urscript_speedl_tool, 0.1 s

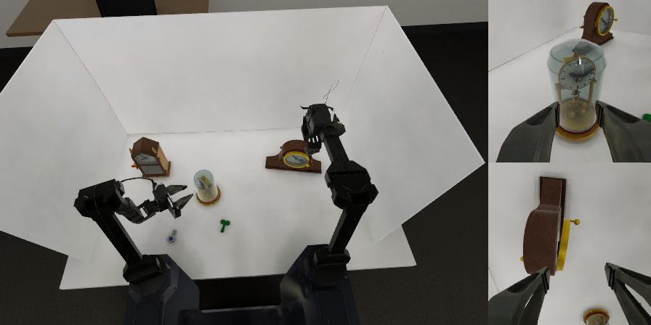R 229 848 601, 0 100 1, 2 1 -100, 61. L -250 959 463, 77 26 58, 60 2 -80, 39. Camera 1092, -2 85 53, 100 2 0

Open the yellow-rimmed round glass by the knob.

speedl(in_tool([-0.051, 0.065, 0.034, 0.35, 0.26, -1.01]), a=5) # right
rq_move(98) # right
speedl(in_tool([0.000, 0.000, 0.000, 0.00, 0.00, 0.00]), a=5) # left
rq_move(106) # left
